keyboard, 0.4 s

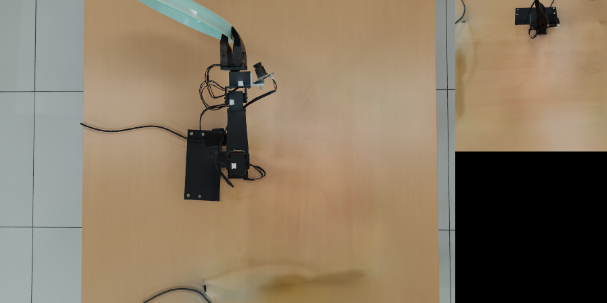R 3 514 197, -2 -19 98, 97 -22 -3, 3. Camera 706, -3 100 2, 100 3 0

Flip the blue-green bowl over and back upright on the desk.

> i1 e9 l45 x3
